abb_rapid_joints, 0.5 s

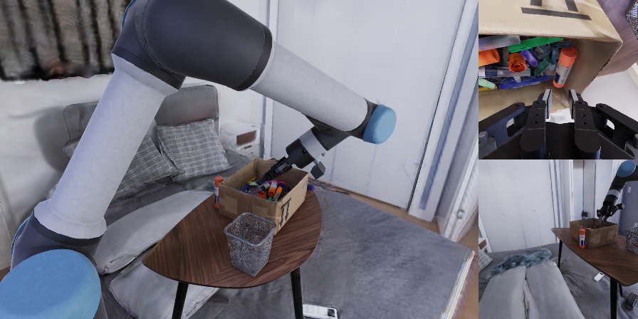R joints -204 -56 82 -74 -64 47, 576 10 134, -35 65 -68, -94 -24 25, 23. Camera -88 -359 544, 75 51 -42, 57 -82 1
MoveAbsJ [-204.1,-56.4,81.6,-74.3,-63.5,47.4], vmax, fine, tool0;
g_MoveTo 23.1;

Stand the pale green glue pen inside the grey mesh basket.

MoveAbsJ [-196.0,-54.9,80.0,-91.3,-68.5,43.7], vmax, fine, tool0;
